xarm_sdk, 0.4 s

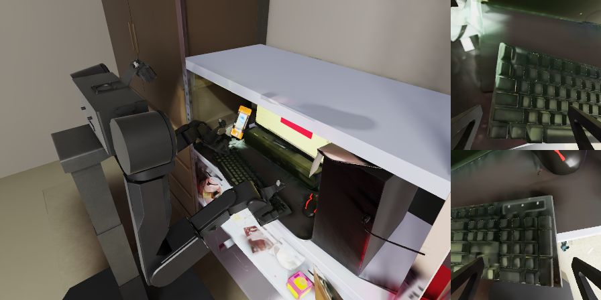R 371 -244 58, 62 11 -78, -19 -94 -28, 99. L 453 138 57, 55 -27 -79, -7 -96 27, 99. Camera -132 -692 751, 49 67 -56, 81 -59 0
right.set_servo_cartesian([370.7, -243.7, 57.9, -160.2, -33.9, -22.9])
right.set_gripper_position(841)
left.set_servo_cartesian([453.2, 138.1, 56.5, 160.9, -33.0, 6.6])
left.set_gripper_position(840)

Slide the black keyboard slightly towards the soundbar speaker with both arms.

right.set_servo_cartesian([370.6, -243.1, 29.9, -160.3, -33.9, -23.0])
right.set_gripper_position(847)
left.set_servo_cartesian([447.5, 138.8, 29.7, 160.3, -33.4, 0.0])
left.set_gripper_position(850)
